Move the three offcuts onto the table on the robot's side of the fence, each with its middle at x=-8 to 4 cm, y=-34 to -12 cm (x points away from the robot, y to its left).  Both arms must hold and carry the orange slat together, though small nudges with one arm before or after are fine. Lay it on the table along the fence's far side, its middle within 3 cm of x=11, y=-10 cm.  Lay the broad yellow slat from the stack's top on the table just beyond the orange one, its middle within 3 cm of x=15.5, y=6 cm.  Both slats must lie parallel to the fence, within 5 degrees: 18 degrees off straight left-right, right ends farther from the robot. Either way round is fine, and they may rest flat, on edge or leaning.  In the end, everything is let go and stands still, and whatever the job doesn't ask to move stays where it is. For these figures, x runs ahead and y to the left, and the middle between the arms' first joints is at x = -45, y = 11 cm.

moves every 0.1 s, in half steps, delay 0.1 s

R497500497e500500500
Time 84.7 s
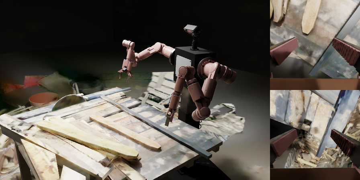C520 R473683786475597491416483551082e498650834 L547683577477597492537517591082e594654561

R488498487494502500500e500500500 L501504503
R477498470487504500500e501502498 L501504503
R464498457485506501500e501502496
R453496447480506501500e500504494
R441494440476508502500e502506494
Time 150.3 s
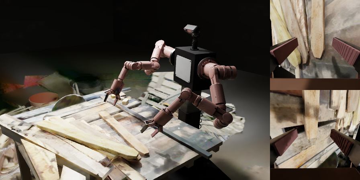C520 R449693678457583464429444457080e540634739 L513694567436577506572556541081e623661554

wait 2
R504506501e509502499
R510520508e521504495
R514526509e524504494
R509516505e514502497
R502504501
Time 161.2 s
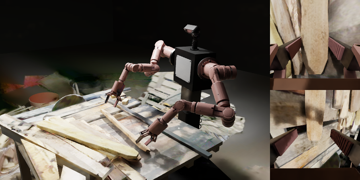C520 R450697680457583464429444457080e540640742 L506709566435576504571557542062e623650546

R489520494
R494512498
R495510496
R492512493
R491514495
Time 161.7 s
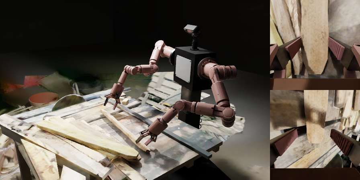C520 R448702678457583464428444458080e538640742 L506709566435576504571557542062e623650546

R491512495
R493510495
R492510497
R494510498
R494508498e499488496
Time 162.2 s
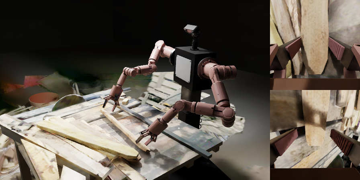C520 R446705677457583464429444458080e535640743 L506709566435576504571557542062e623650546

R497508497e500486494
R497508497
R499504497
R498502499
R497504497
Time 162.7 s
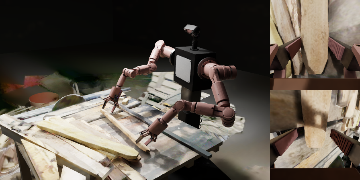C520 R445707676457583464429444457080e534638743 L506709566435576504571557541062e623650546

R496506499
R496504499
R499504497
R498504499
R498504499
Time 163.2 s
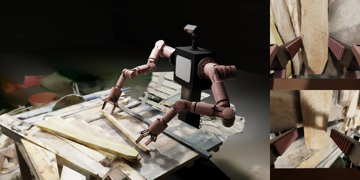C520 R444708676457583464429444458080e533637743 L506709566435576504571557541062e623650546

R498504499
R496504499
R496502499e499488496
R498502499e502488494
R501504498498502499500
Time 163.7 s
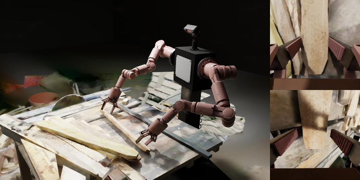C520 R443709676457582464429444458080e532636743 L506709566435576504571557541062e623650546

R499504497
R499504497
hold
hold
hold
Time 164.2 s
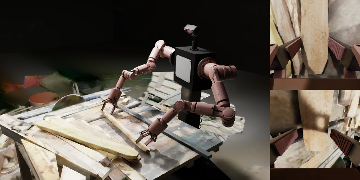C520 R444710675457582463428444459080e532635743 L506709566435576504571557541062e623650546

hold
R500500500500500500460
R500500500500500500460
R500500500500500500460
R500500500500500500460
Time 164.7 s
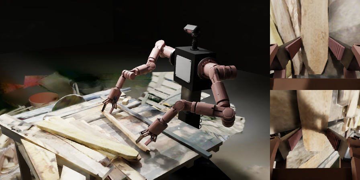C520 R443709675456582463428443459062e532635743 L506709567435576504571557542062e623650546

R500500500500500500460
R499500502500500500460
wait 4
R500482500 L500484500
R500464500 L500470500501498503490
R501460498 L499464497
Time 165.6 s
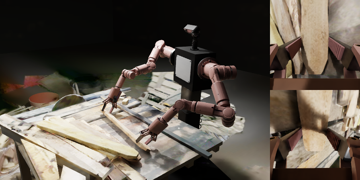C520 R443707675457582463428444459062e532635742 L506707567435576505571557542062e622650546

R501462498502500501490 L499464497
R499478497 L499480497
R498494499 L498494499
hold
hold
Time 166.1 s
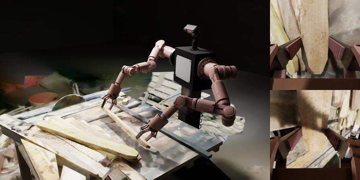C520 R443701675456582464429444458062e533632741 L506702567435576504570558542062e622647545

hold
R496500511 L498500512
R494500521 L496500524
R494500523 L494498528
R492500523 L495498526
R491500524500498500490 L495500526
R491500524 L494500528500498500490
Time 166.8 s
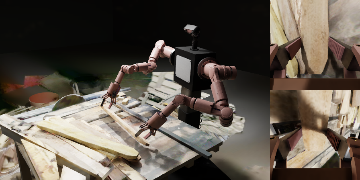C520 R441700680456582464429443458062e534635741 L505701572434575504570558542062e619650546

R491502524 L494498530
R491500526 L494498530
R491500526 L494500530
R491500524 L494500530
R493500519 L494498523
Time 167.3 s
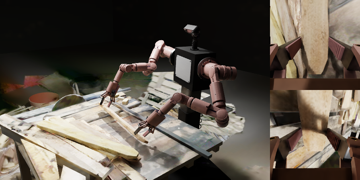C520 R439700686456582463430443457062e534637742 L503701579434575503569558543062e615654550

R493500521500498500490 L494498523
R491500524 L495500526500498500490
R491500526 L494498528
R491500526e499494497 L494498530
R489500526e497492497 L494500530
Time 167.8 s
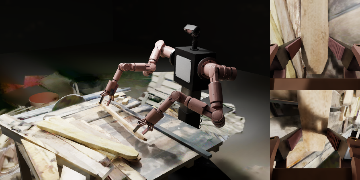C520 R437700692457582463430444457062e533638743 L502701586435576503569558543062e611657553

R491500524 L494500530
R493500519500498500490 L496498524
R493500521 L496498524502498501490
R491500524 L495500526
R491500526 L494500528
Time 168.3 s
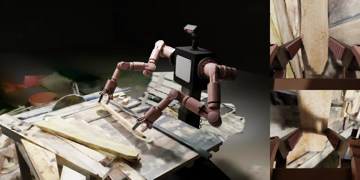C520 R435700699457582463430444456062e533638743 L501701593434575502569558544062e607660557

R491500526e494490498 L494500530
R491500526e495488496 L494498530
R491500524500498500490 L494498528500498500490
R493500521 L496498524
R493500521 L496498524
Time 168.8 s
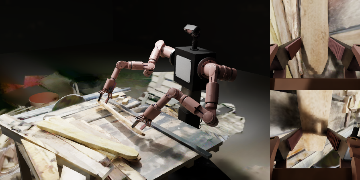C520 R432701705458582462430444455062e531637743 L499701600435576502568558544062e602663562

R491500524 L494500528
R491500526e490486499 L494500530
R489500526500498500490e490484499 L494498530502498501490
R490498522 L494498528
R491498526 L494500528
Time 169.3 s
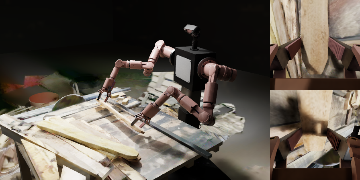C520 R430701711458582462431444455062e529636744 L498701607435576501568558545062e598665567

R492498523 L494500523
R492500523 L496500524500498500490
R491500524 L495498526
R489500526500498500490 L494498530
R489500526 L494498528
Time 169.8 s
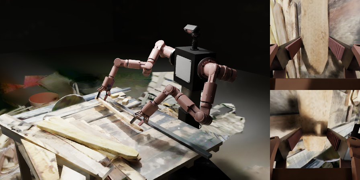C520 R428700717458582462431444454062e526636745 L497701613434575501567558545062e594667573

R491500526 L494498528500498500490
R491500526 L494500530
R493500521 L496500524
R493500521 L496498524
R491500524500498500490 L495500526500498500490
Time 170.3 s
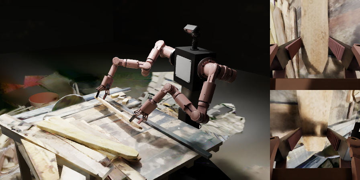C520 R426700724459582461432444453062e523637747 L495701620434575500567558546062e590668578

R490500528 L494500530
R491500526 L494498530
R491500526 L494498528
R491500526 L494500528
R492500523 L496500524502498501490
